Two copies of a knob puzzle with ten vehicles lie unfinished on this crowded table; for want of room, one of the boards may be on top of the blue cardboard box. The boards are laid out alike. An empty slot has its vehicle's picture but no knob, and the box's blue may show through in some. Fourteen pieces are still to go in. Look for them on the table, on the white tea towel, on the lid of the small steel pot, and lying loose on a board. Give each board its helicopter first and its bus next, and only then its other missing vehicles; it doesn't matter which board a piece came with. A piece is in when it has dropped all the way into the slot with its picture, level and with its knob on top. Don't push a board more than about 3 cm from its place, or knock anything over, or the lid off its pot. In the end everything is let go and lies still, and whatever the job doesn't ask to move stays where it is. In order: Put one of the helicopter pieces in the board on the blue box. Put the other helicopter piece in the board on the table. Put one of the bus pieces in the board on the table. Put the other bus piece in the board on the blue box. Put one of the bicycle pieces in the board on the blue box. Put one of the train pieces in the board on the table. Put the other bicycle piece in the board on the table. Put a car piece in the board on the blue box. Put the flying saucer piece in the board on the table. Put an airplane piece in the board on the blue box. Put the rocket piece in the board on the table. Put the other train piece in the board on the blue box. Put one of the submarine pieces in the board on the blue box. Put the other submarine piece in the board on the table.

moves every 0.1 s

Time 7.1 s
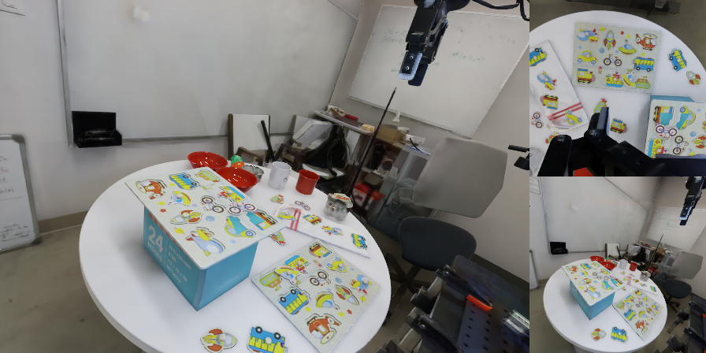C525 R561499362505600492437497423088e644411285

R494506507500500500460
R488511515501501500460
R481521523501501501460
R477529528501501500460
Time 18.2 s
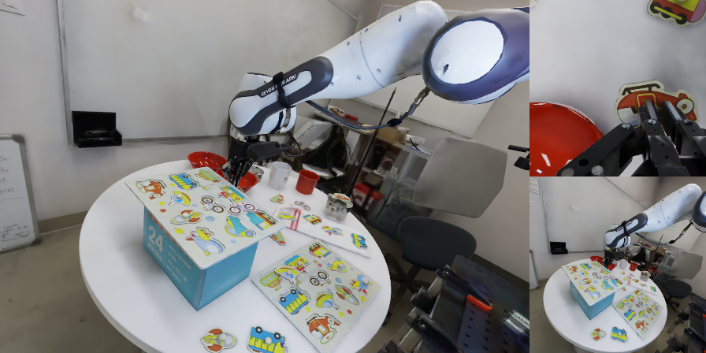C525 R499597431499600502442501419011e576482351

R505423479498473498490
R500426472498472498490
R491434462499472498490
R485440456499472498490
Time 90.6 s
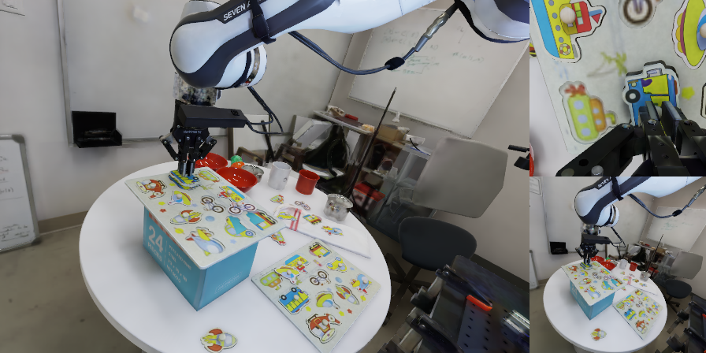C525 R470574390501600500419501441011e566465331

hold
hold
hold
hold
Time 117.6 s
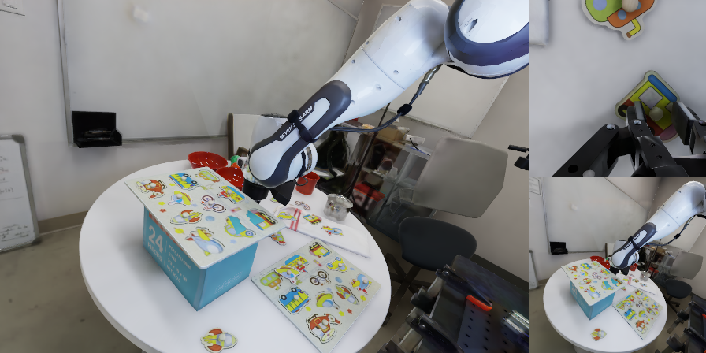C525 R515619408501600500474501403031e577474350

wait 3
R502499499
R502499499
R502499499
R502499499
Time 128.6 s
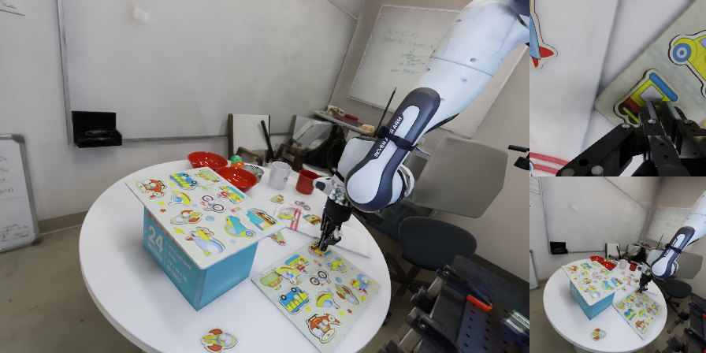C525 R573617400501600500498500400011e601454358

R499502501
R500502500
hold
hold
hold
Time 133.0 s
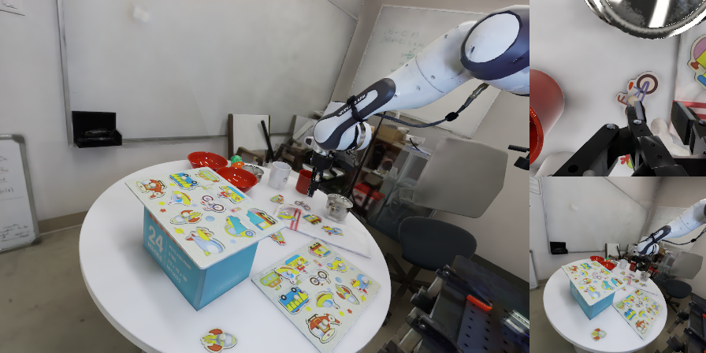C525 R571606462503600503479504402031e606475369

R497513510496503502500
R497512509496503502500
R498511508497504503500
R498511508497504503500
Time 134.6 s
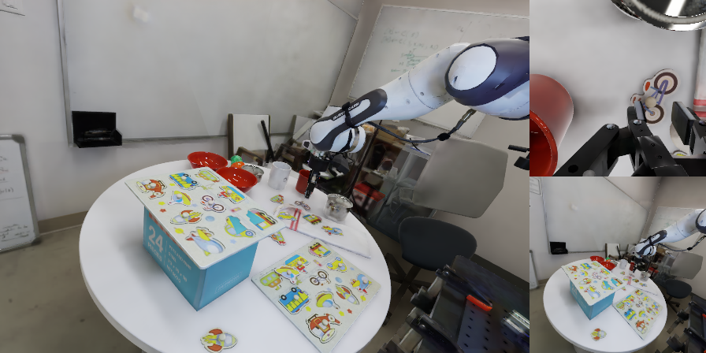C525 R571611466501600500474500403031e607485371

hold
hold
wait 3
R500505500
R500510501
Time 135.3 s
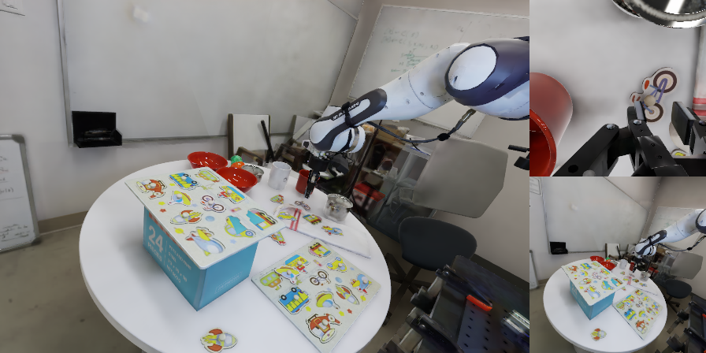C525 R570611466500600500474500403031e607486371

R500512501
R500514502
R499513503
R499513503
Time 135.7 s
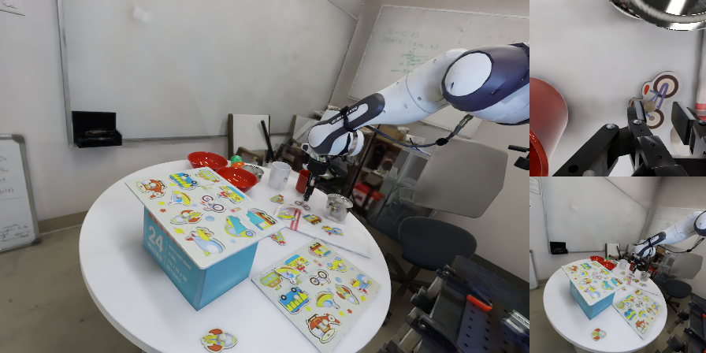C525 R570614466501600499474499403031e607488371

R499512503
R499512503
R499511503
R499509503
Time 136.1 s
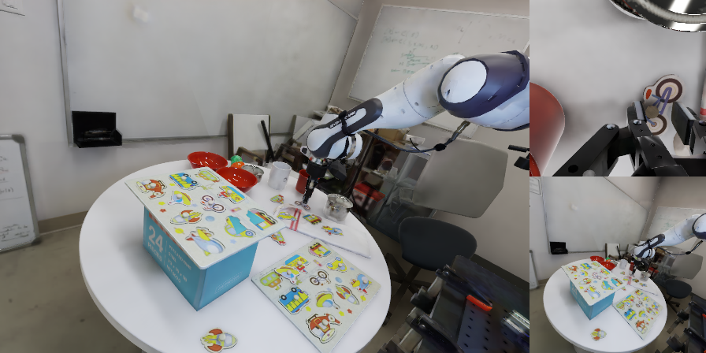C525 R570617466501600499474499403031e607491371

R499506503
R499503503
R499502503
R499501503
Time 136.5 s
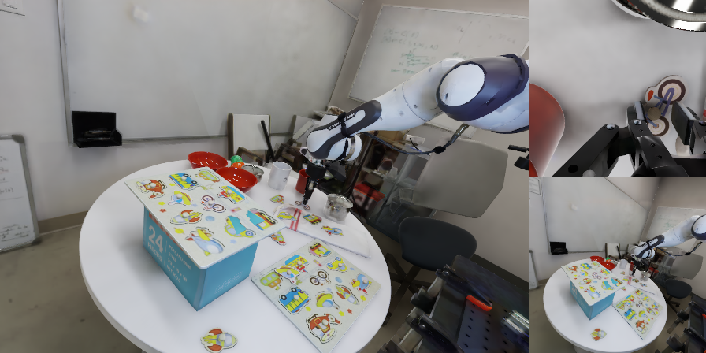C525 R570618466500600499474499403031e607492371

R499502502
R499502501
hold
hold
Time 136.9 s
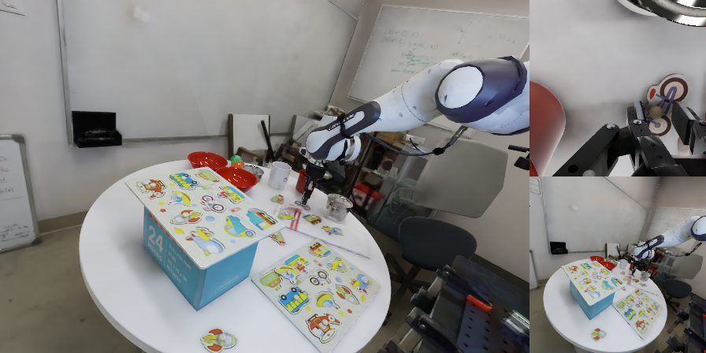C525 R570619467500600500475500403031e607493371

hold
hold
R502499500
R502499500
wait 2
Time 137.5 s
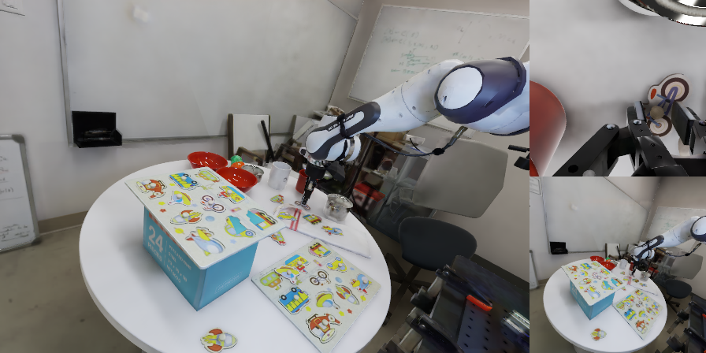C525 R570619467500600500474500403031e607493371

hold
hold
hold
R500499499500500500470
R500499499500500500470
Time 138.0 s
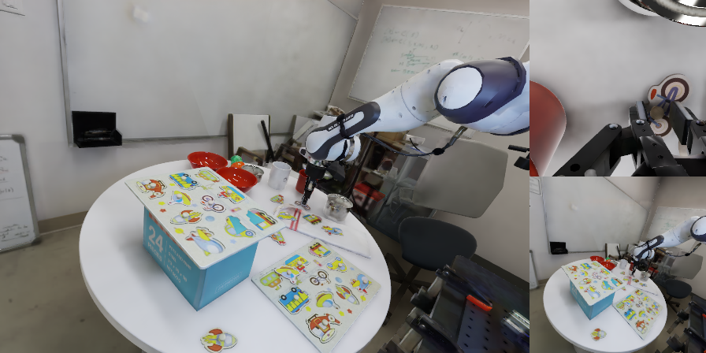C525 R570619467501600500475500403022e607493371

R500499500500500500473
R500499500500500500484
R501499500500500500488
R501499500500500500488
R500499499500500500488
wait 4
R500493499
R500486499
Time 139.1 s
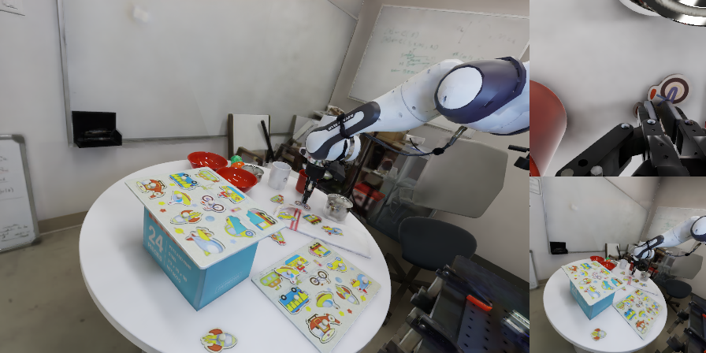C525 R570618467501600500475500403012e607492371

R500474492500503500490
R501465484500507500490
R501464470500513500490
R502466460500517499490
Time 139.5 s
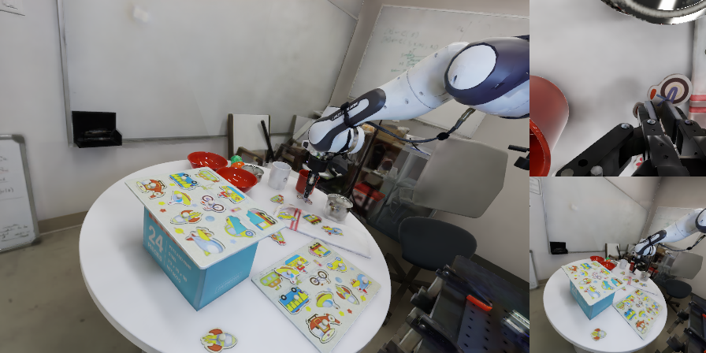C525 R569610464500600499468499405012e606483370

R503476462500515499490
R504482456501518499490
R504485453501521500490
R504489460502518500490
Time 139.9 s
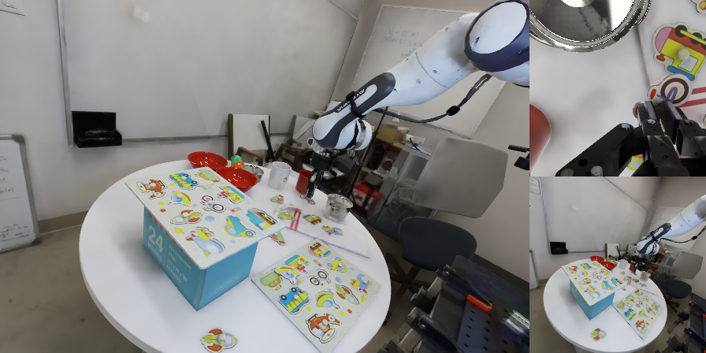C525 R569605454501600498453499412012e605470367

R504489457502520500490
R503487455502522500490
R502489462502518500490
R501489459502519500490
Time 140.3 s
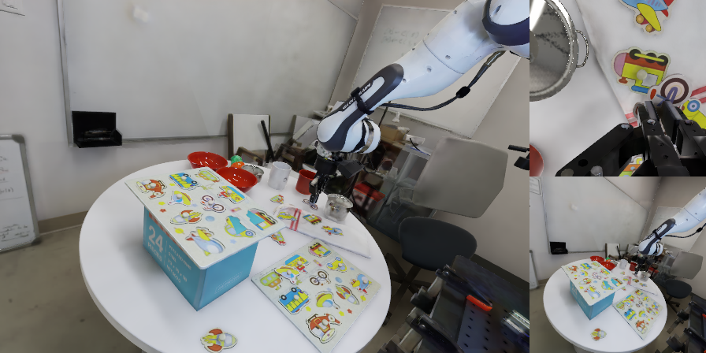C525 R570603442501600498437499422012e603460362

R500489456502522500490
R500490463502518500490
R499490460502519500490
R499490457503522500490
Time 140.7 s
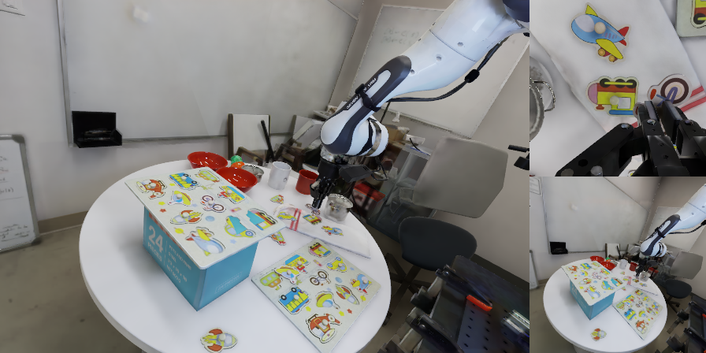C525 R570602431501600497423499436012e600453358

R499491465503518500490
R499491460503519500490
R499491458502521500490
R499492465502518500490
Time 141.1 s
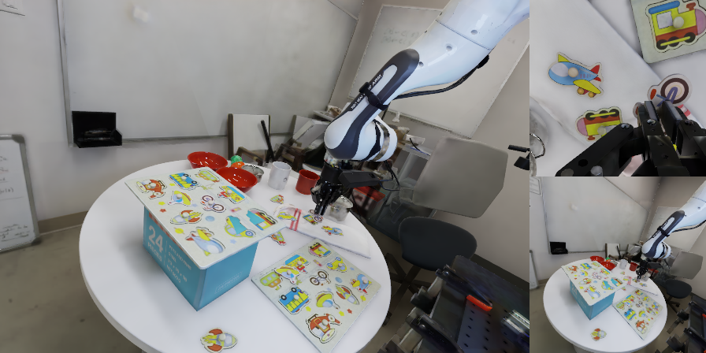C525 R570601420501600497412500453012e598448352

R498492462502519500490
R498492459503521500490
R498493466503518500490
R498494462503519500490
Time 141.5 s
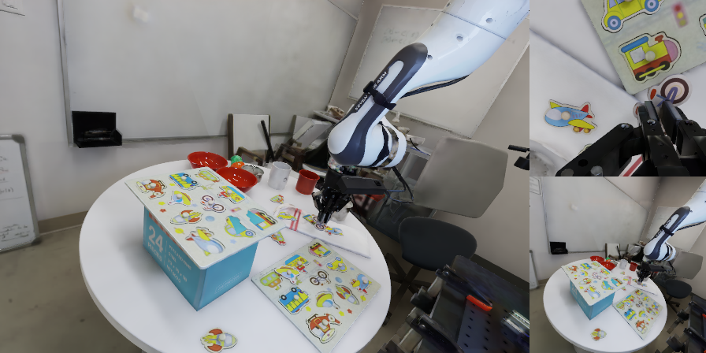C525 R570600409501600497404500470012e596443347

R498494460503521500490
R498494467503517501490
R498495464502518501490
R497496461502521501490
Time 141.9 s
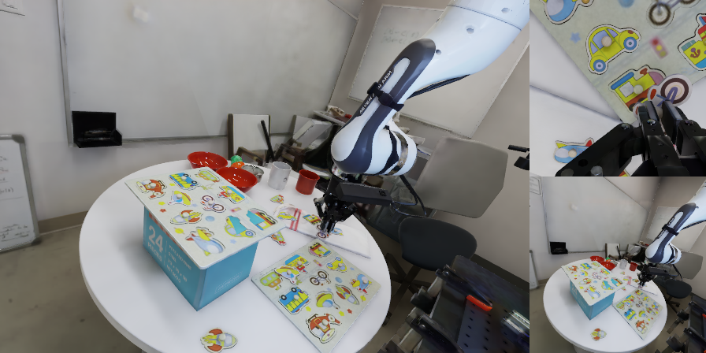C525 R571600398501600497401501489012e593440343

R497496468502517501490
R495498464503518500490
R494500460503521500490
R494500467503517501490
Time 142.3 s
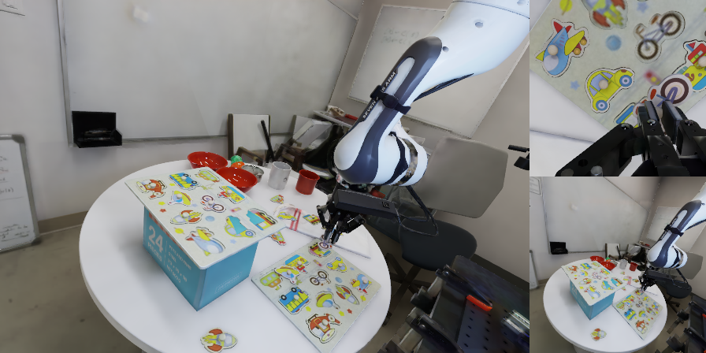C525 R571601387502600497400502509012e591438339

R494505464502518501490
R494508465502520501490
R494508471502517501490
R494513477503515501490
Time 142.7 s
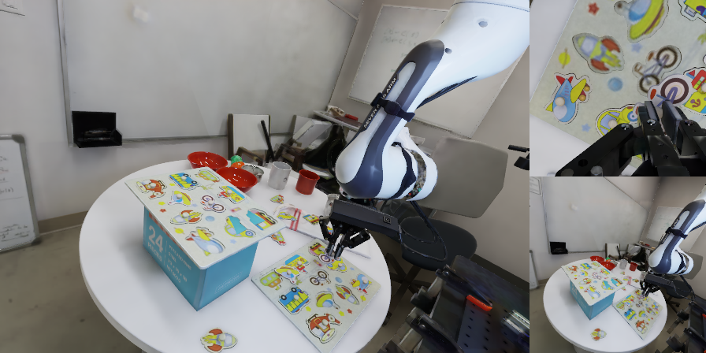C525 R571603377502600497404502527012e589438337

R493518484503513501490
R494522488502511501490
R494523491502510501490
R494521495502508501490
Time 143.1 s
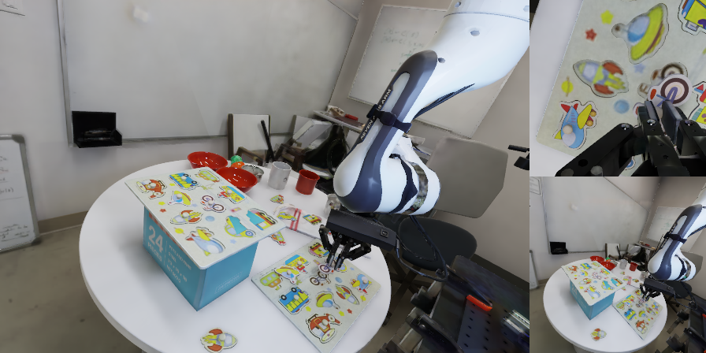C525 R572607372502600498407503537012e587441338

R492519499502507502490
R490517502502506502490
R489516504501506502490
R489516504501506502490
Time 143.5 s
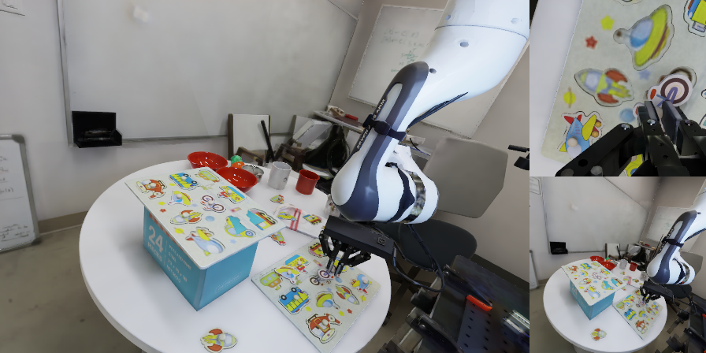C525 R573611371502600498409503542012e586444340

R488516504501506502490
R488515503502505502490
R488512504502503502490
R488510503502502502490
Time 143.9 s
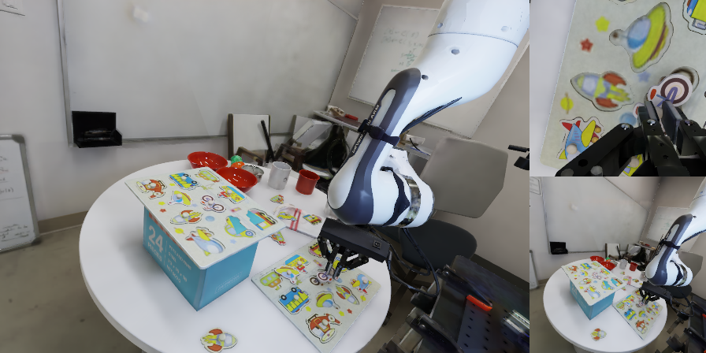C525 R572613371502600498411503545012e585446341

R489508503501502503490
R489506503501502503490
R489506503501501502490
R491505503
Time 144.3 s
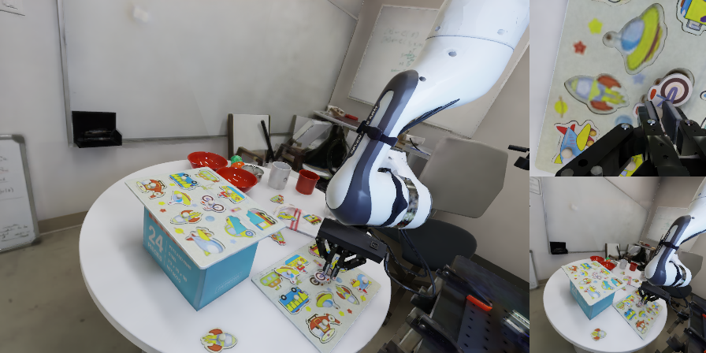C525 R571614372501600499411501546012e586447343

R493504502
R496503500
hold
hold
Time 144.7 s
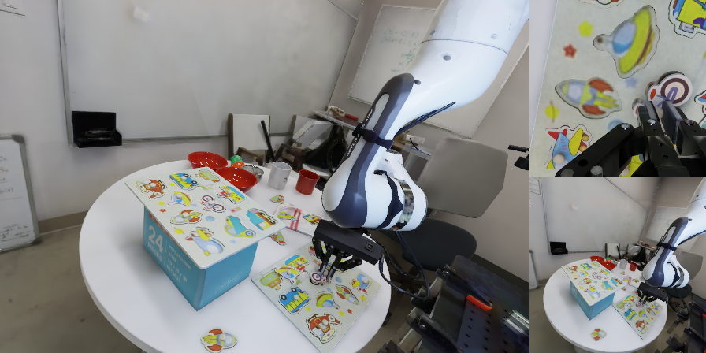C525 R569615372500600499411501546012e585448343

hold
hold
hold
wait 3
R501498501
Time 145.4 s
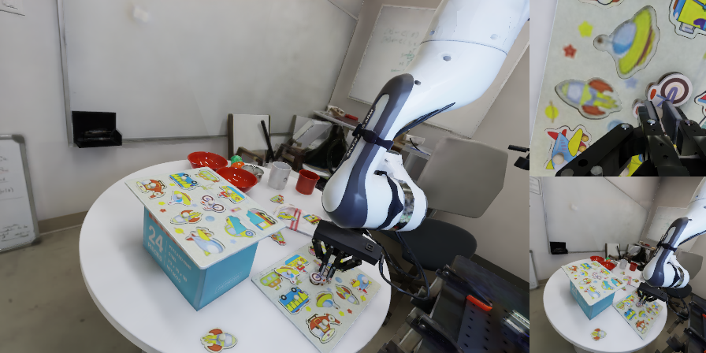C525 R569615372500600499411501546012e585448343

R501498501
R502498501
R502498500
R501498500
hold
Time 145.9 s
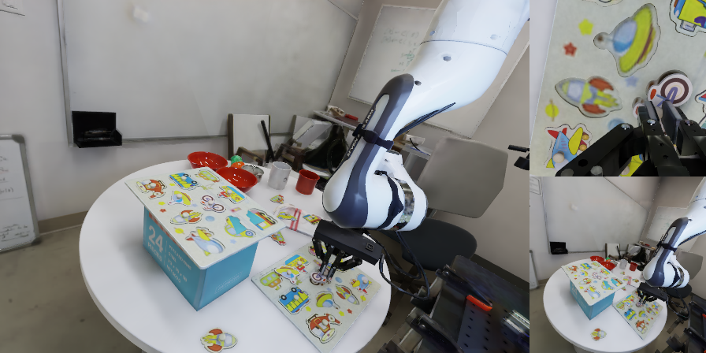C525 R570615372501600499411501546012e585449343

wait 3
R500501499
R500504498
R500505498
R500506498
R500506498
R500507498
R500507498
R500507498
R500508498
R500508498
R500508498
R499507500
R497506502
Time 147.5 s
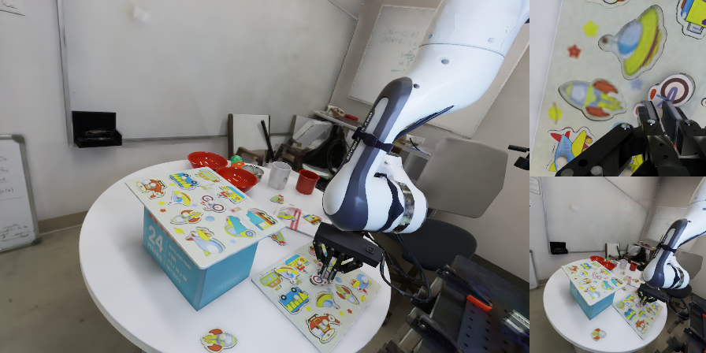C525 R570616371501600498411502546012e585449344

R496505503
R497504503
R498503502
R499502502
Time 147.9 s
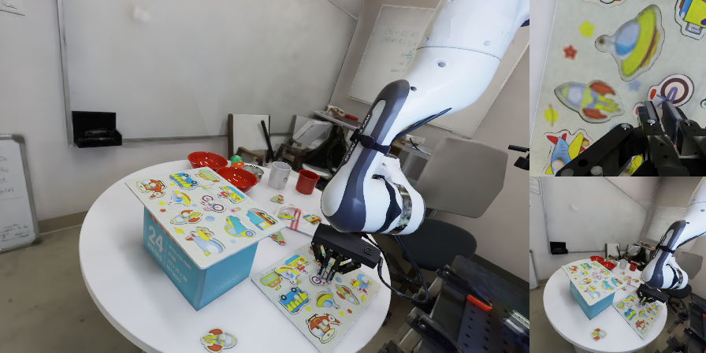C525 R570617372501600499411502546012e584450344

R499502502
R499502502
R499502502
R499502501
R499502501
hold
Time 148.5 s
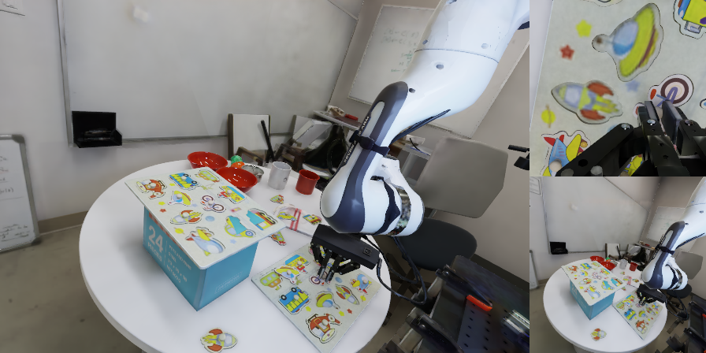C525 R570618372501600499411501546012e584451345

hold
hold
R500499500500500501519
R500499500500500501519
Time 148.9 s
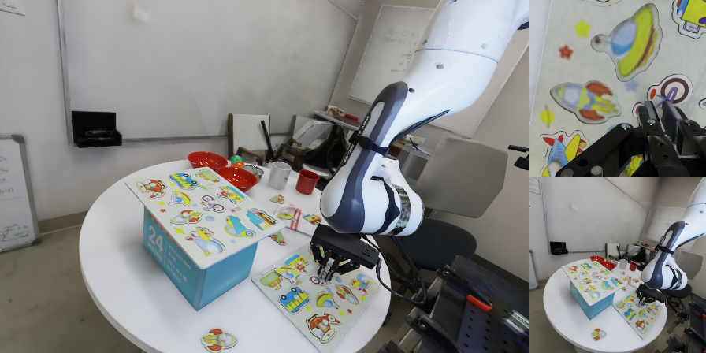C525 R569618372500600499411501546017e585451345

R501499500500500500519
R502499500500500500509
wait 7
R501492499
R501486499
R499474507500501500500
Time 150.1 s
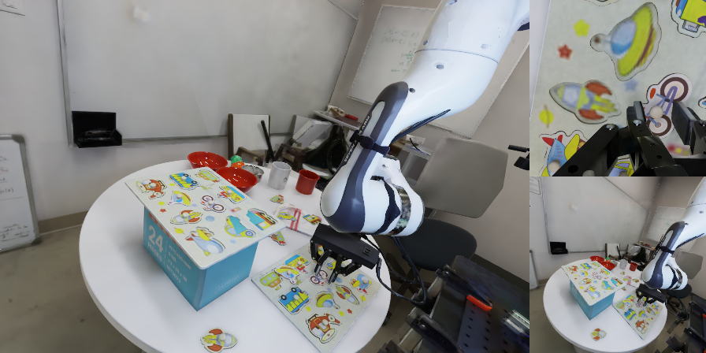C525 R569618373500600500411500546032e585450345

R496464514500502500500
R493463525
R489466531498504500500
R486473532498504500500
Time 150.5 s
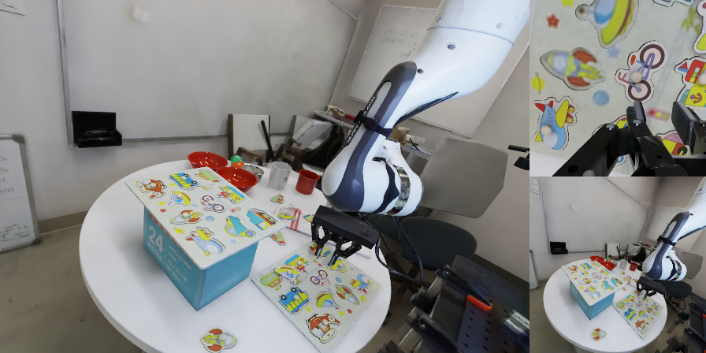C525 R568609381500600502412499547032e586445341

R484481536498504499500
R484487538497504499500
R484491537497504499500
R484495540497505499500
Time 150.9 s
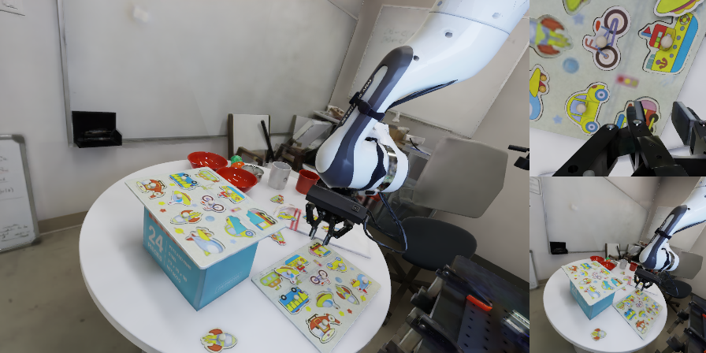C525 R564604393499600501413498549032e585444339

R484498542498505499500
R485502540498504498500
R484504542498504498500
R483505543498504498500
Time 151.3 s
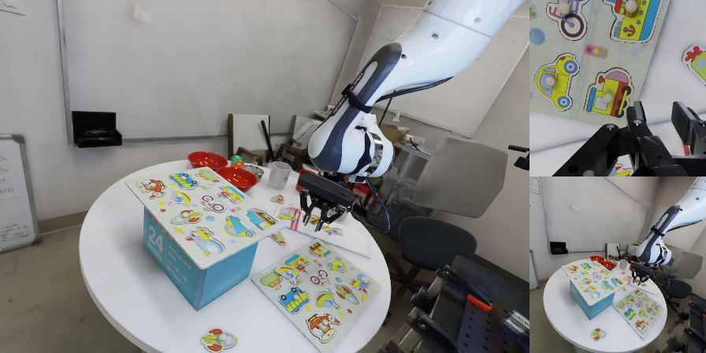C525 R561603405498600501414498552032e585447341

R483505542498504498500
R482505544498504498500
R482506545498504498500
R483506543498504498500
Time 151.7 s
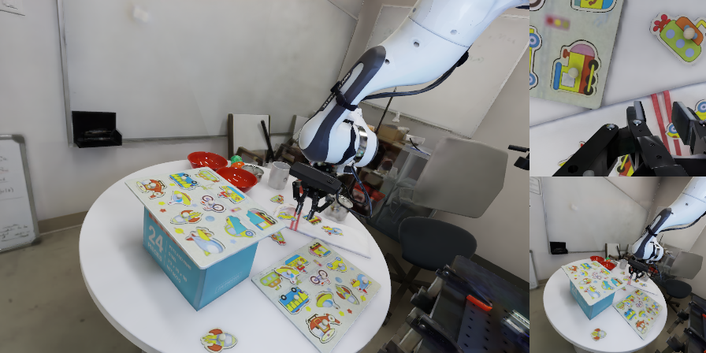C525 R557603418498600502416498554032e583452344

R484508545498504498500
R484510547497504498500
R485511544497504498500
R486518537498504498500
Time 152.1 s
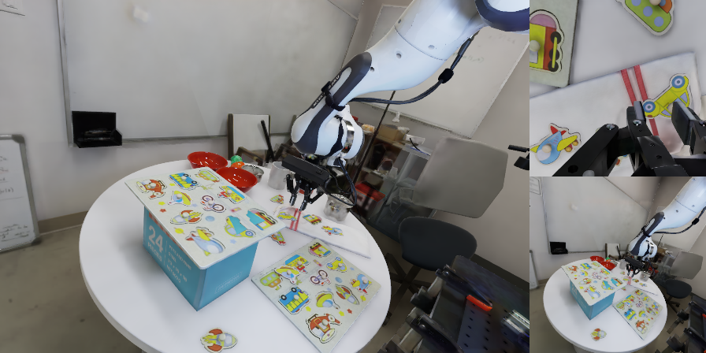C525 R553604431498600501417498556032e582460349

R488523529498504498500
R490526521498503498500
R491525516498503498500
R491518511498503498500
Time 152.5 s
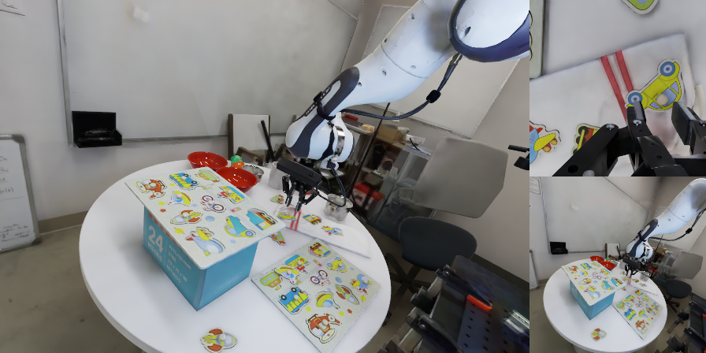C525 R552610437499600501418498557032e582468352

R492515506498503498500
R492512503497502498500
R494511501497502499500
R495511501497503499500
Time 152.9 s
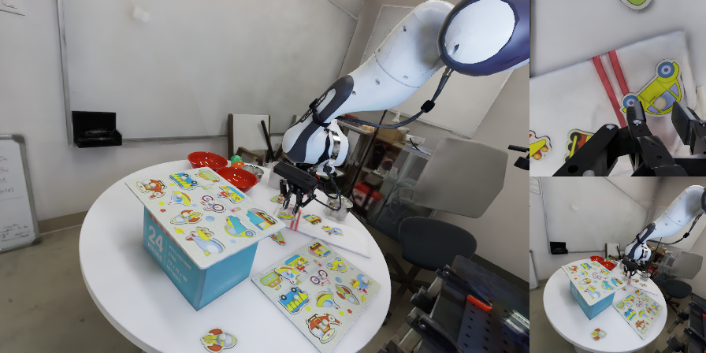C525 R552614438499600501419499558032e581472353

R495511500498503499500
R494511500498503499500
R493509499498503499500
R493506500498502499500
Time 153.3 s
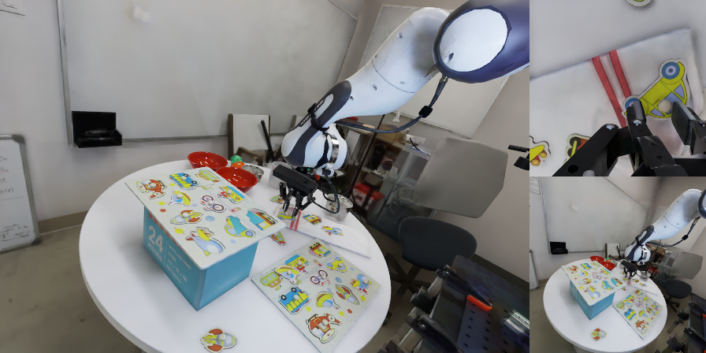C525 R552617438500600501419499559032e581475354

R493504500
R493502500
R493501499
R494501499498502500500
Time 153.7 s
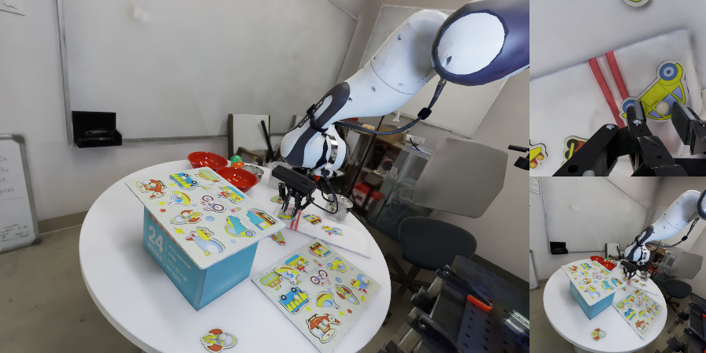C525 R551617438500600501420499559032e581475354

R495501499
R497501499
R499501499
hold
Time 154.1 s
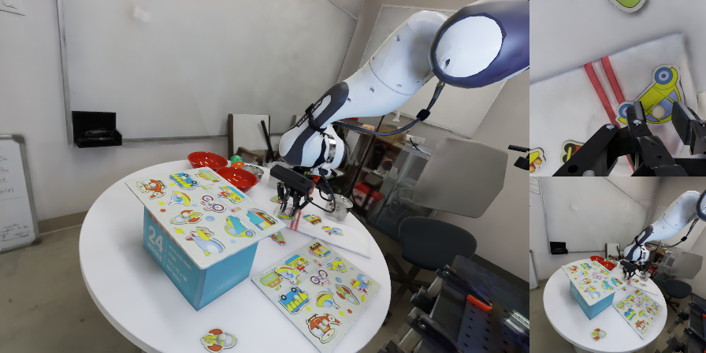C525 R550617438500600500420500560032e581476354

hold
hold
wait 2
R500499500500500500469
R500499500500500500469
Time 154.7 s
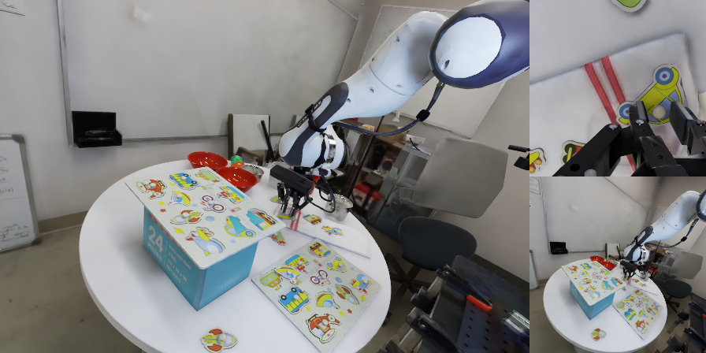C525 R550618438500600500420500560023e581476354

R500499499500500500473
R500499499500500500483
R500499499500500500489
R500499499500500500489
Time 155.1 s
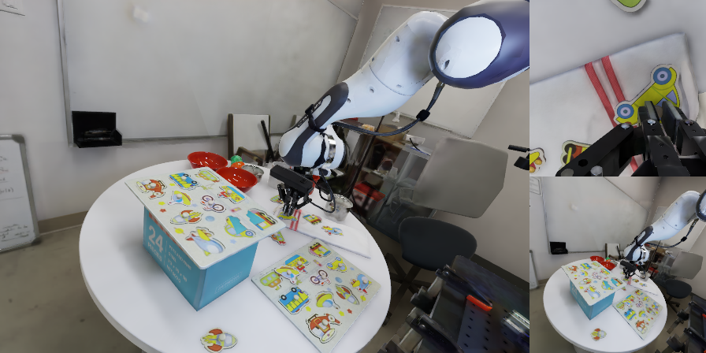C525 R550618438500600500420500560012e581476354

R500499499500500500489
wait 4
R500493499
R500486499
R498472497500497500490
R498459493499493500490
R496452483499487499490
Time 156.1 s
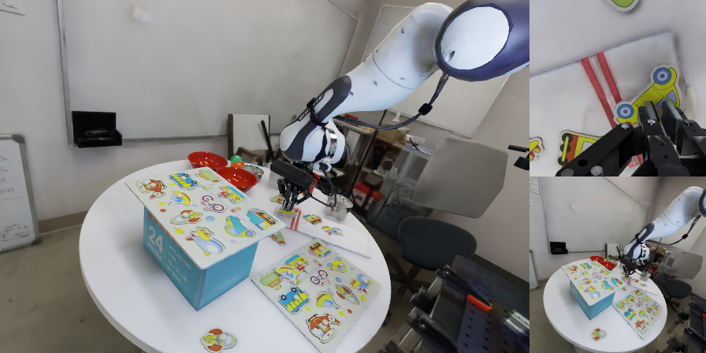C525 R549612439500600500418500558012e581472353

R494449474499482499490
R491452465499477499490
R490456459499474500490
R490461456498473500490
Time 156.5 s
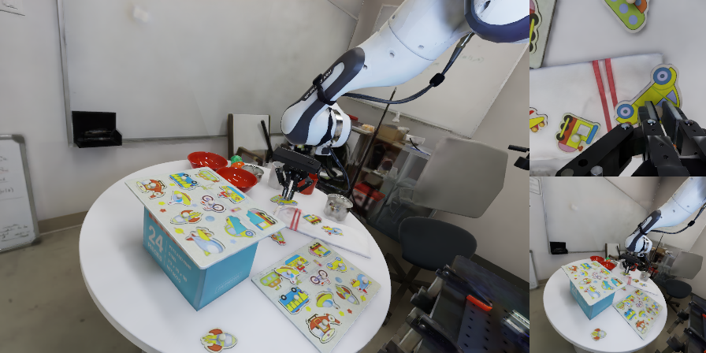C525 R544599433500600500408500539012e581461348

R490463455499472500490
R489466455499472500490
R488467455500471500490
R487468454500471501490
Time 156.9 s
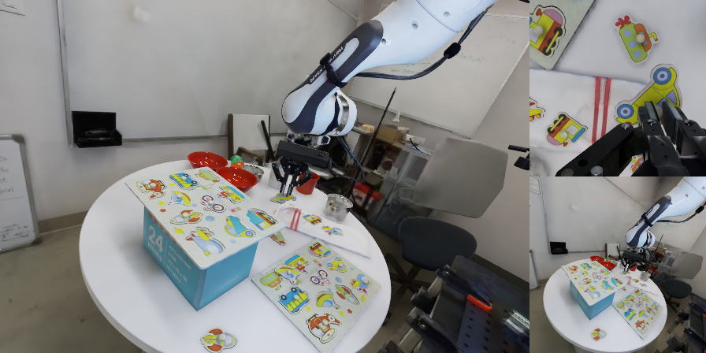C525 R539590422501600499401501513012e582450342

R486469455500471501490
R486471456501471501490
R486472456501471501490
R485473456501471502490
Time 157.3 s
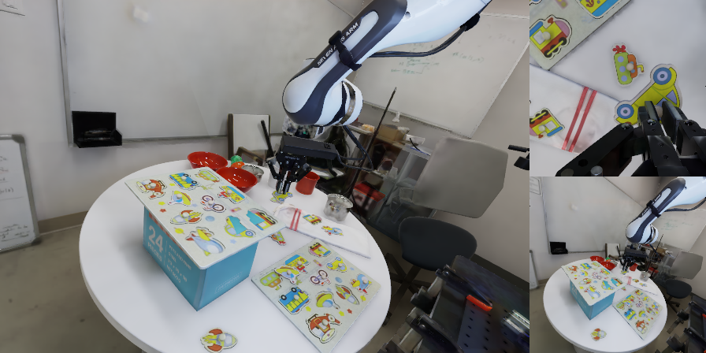C525 R533583409502600498401502485012e584442336

R485474457501472502490
R485474457501472502490
R485475458501472502490
R484475457501471502490
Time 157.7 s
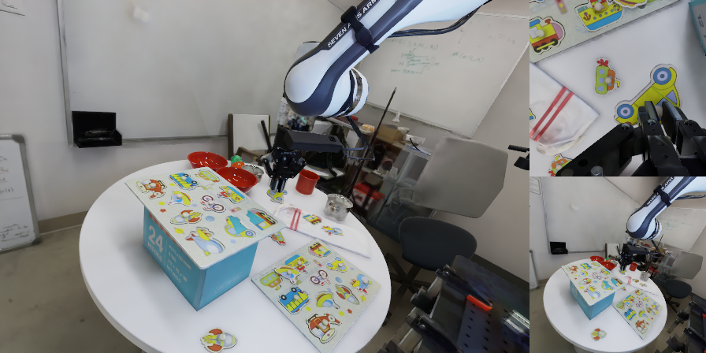C525 R526576397502600498409501458012e586436330

R484476457501471502490
R484477457501471502490
R484478457501471501490
R484479457501471501490
